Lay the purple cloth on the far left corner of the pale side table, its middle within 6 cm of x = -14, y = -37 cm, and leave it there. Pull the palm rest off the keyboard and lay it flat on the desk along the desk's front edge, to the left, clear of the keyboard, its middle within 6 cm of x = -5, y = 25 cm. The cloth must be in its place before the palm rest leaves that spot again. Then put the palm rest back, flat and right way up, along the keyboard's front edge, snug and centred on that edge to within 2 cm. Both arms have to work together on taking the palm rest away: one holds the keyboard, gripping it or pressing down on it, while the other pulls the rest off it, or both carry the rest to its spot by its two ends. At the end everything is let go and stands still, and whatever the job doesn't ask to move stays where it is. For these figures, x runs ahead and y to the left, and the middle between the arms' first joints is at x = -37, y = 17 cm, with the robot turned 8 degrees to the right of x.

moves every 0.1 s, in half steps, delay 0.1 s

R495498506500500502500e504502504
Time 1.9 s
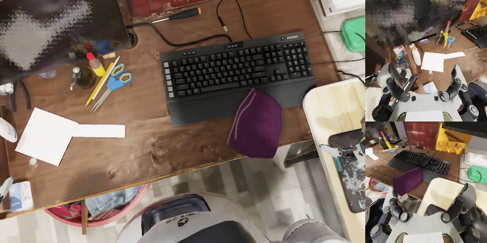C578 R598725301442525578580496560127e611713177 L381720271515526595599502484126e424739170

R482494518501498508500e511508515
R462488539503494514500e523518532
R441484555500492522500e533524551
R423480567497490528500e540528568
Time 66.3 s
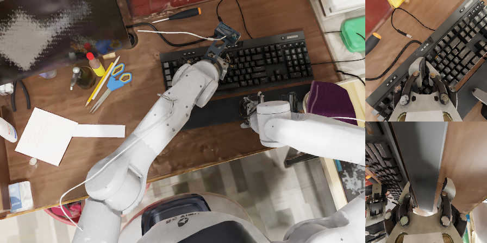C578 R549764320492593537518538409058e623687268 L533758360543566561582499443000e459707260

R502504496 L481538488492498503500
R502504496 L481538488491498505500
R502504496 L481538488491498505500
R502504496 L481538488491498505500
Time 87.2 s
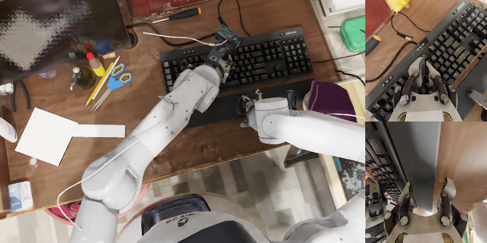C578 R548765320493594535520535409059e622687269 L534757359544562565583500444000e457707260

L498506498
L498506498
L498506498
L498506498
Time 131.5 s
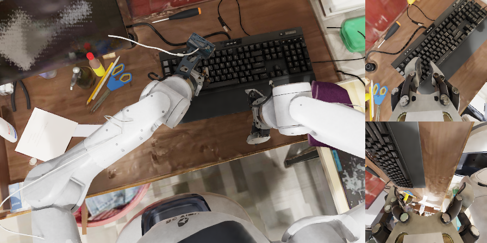C578 R546738309480596517517521404122e626676262 L512739342541567562584500445020e425705258

R502492498e505486486 L493490493
Re498478496 L504494498
L502494502
L500494502
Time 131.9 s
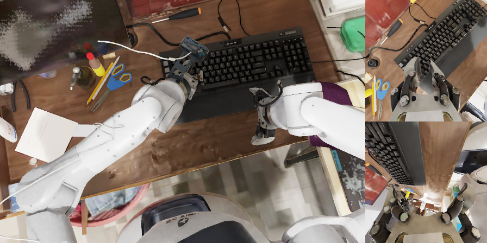C578 R547736309478596518517522404125e628676259 L509738340541566563584499445022e421707255

L500494502
L500494502
L500494502
L500494502
L500496502
hold
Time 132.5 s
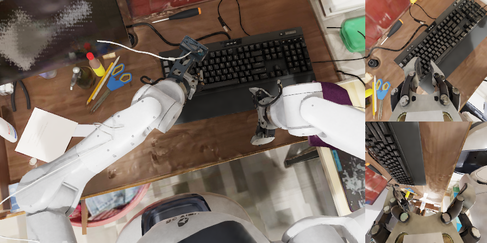C578 R547736309477596518517522404125e628676259 L509738340541566563584499446022e421707255

hold
R500498498496500500500 L481490492502500498527
R500500498500500502500 L461484482502500498527
L471490487500498498517
L493498493
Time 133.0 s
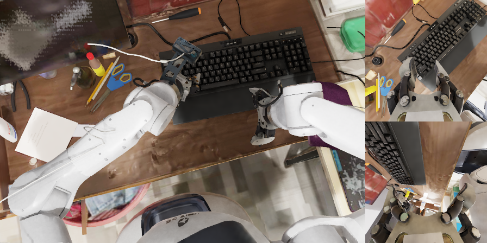C578 R547736308477596518517522404125e628676258 L505736339541565564584499446047e417707253

L502500496
hold
hold
R502498500496500498500 L490500495
R502500500498500500500 L479498490
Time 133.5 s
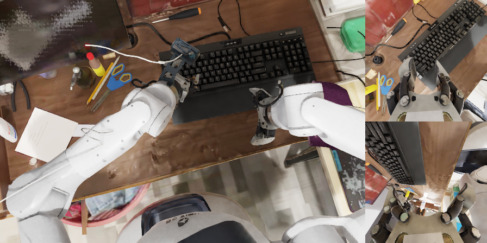C578 R547736308477596518517522404125e628676258 L504736338542565563584499446048e416707253

L483498492
L496500498
L502500498
hold
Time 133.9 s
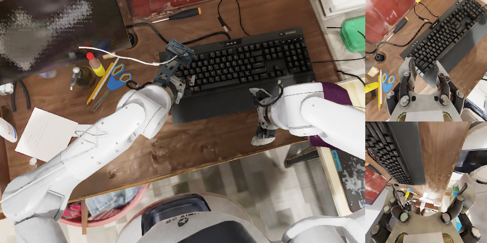C578 R547736308477596517517522404125e628675258 L501735337541565564584499446048e413707251

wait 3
L475494488502500500540
L448488475504498500540
L444490479502496500540
L448488477502496498540
